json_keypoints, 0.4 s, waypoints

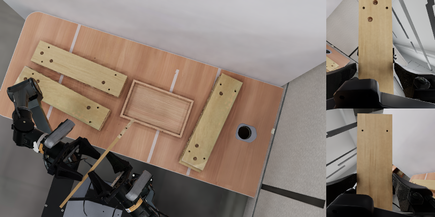R 61 -42 437, 52 80 29, 65 -15 -75, 91. L 44 -1 414, -12 -99 9, -65 15 75, 99. Camera 137 -197 1521, 12 4 -99, 33 -94 0
{"right": {"points": [-1.8, -138.1, 401.7, 25.0, -33.8, 478.6, 97.0, -50.2, 395.3]}, "left": {"points": [57.6, 117.9, 402.4, 5.1, 8.0, 458.1, 82.2, -9.5, 369.1]}}

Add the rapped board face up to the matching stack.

{"right": {"points": [-1.8, -138.3, 401.7, 37.9, -37.0, 463.5, 83.8, -47.5, 410.6]}, "left": {"points": [55.4, 115.8, 402.0, 1.5, 6.0, 457.0, 79.9, -11.7, 368.2]}}
